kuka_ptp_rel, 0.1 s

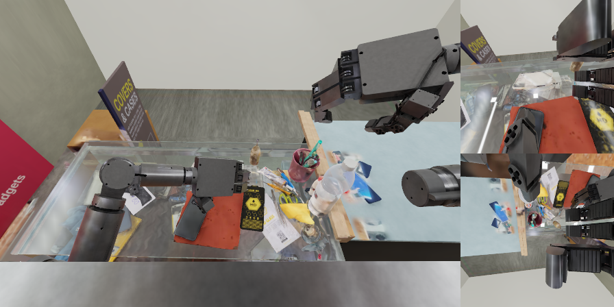R joints -39 82 -98 125 77 -97 151, 385 -253 361, 20 -16 -97, -63 -78 0, 61, tips -59 -57 143, -75 -126 141, -52 -147 140, -6 -90 64. L joints -100 -96 -73 108 -49 -78 -84, 390 43 99, 44 38 -81, 55 -83 -10, 91, tips -59 63 141, -78 163 130, -57 191 129, -11 105 32. Torso joints 274. Base. Head 0 50. Camera 58 -1 632, 64 0 -77, 0 -100 0

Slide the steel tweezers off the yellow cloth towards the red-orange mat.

R: GRIP(62.9)
L: PTP_REL {A1 0.03, A2 -1.67, A3 1.60, A4 -2.01, A5 3.46, A6 1.77, A7 -0.72}
L: GRIP(98.6)
L: SET_index({index_x -0.5, index_y 1.0, index_z 0.0})
L: SET_middle({middle_x -0.6, middle_y 1.0, middle_z -0.2})
